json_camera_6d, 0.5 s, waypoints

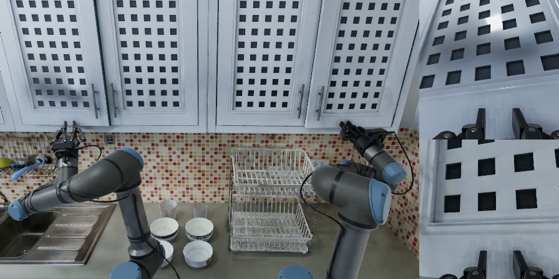R 603 -67 1275, -25 -66 70, 96 -9 26, 31. L -618 -69 1271, -16 -90 41, 97 -8 21, 31. Camera 1057, 0 -93 -37
{"right": {"position": [0.603, -0.067, 1.275], "rotation": [0.106, -0.742, -0.662, 0.961, -0.093, 0.259], "gripper": 0.031}, "left": {"position": [-0.618, -0.069, 1.271], "rotation": [0.162, -0.431, -0.888, 0.974, -0.076, 0.214], "gripper": 0.031}}

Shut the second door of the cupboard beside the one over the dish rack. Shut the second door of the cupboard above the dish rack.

{"right": {"position": [0.603, -0.068, 1.277], "rotation": [0.101, -0.742, -0.662, 0.959, -0.105, 0.264], "gripper": 0.031}, "left": {"position": [-0.617, -0.072, 1.274], "rotation": [0.155, -0.431, -0.889, 0.976, -0.071, 0.205], "gripper": 0.031}}
